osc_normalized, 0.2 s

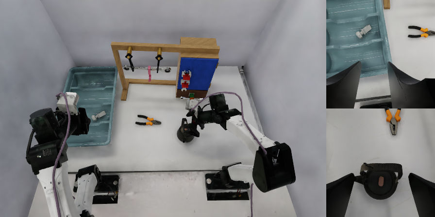R 248 -124 137, 18 83 -52, 98 -20 1, 91. L 190 312 294, 86 -10 -50, -12 -99 0, 46. Camera -167 10 942, 53 -2 -85, -2 -100 1

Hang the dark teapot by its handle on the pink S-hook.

[0.003, 0.000, -0.002, 0.000, -0.007, -0.007, -1.00, 0.000, 0.000, 0.000, 0.000, 0.000, 0.000, -0.01]
